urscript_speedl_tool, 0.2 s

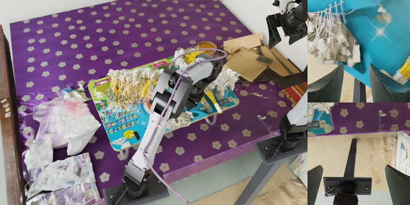R 482 675 836, -15 90 41, 95 2 31, 87. L 148 916 726, -39 91 17, 43 2 90, 34. Camera 977, 0 78 63, 100 0 0

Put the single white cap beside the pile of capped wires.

speedl(in_tool([0.000, 0.000, 0.000, 0.00, 0.00, 0.00]), a=5) # right
rq_move(0) # right
speedl(in_tool([-0.037, 0.007, 0.058, -0.03, -0.01, 0.01]), a=5) # left
rq_move(192) # left
